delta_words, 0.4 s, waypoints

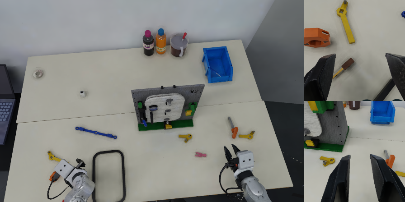R 268 838 215, -23 33 92, 97 1 24, 24. L -345 942 166, -54 68 50, 60 -10 79, 63. Camera 1017, -2 90 44, 100 2 0

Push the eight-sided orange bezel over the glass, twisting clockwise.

R right 0 tipaway 0 open 1 L left 55 down 22 near 31 tipnear 4 ccw 10 tipleft 1 open 1
